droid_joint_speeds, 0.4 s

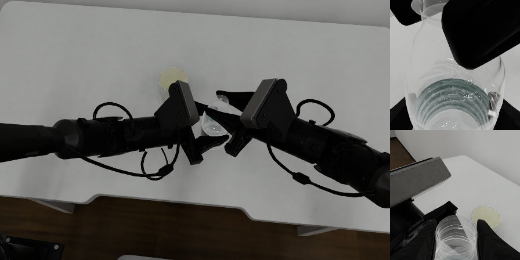R joints 24 84 -35 -62 -42 40, 293 -52 224, 47 83 -30, 87 -50 -1, 33. L joints -38 105 -46 41 -38 -23, 292 -55 149, 36 -85 -38, -92 -40 1, 59. Camera 36 -35 694, 40 4 -92, 9 -100 0

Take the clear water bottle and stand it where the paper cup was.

[0.00, 0.00, 0.00, 0.00, 0.00, -0.03, 0.44, 0.01, 0.01, 0.01, 0.00, -0.02, 0.01, 0.43]
